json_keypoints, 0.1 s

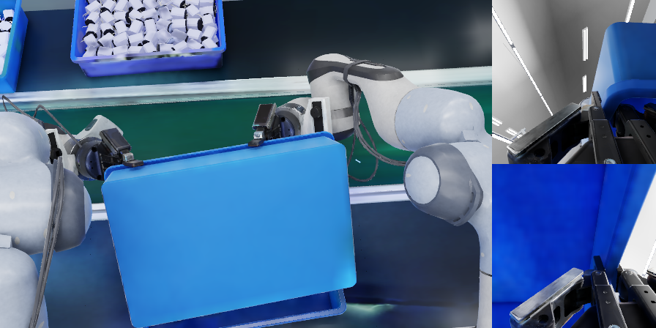R 454 -20 317, -60 43 68, 76 5 64, 12. L 427 191 324, -46 -65 61, -78 -4 -63, 12. Camera 51 31 1081, 44 -4 -90, -8 -100 0
{"right": {"points": [525.6, -71.0, 235.8, 441.5, -20.3, 306.6, 465.8, -18.7, 327.2]}, "left": {"points": [482.1, 268.9, 250.5, 414.7, 190.7, 313.7, 439.3, 192.0, 333.6]}}

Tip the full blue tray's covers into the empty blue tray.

{"right": {"points": [517.8, -70.9, 236.2, 439.8, -21.4, 313.4, 455.5, -20.4, 326.0]}, "left": {"points": [481.8, 270.6, 248.1, 421.6, 191.0, 315.5, 437.2, 192.2, 327.9]}}
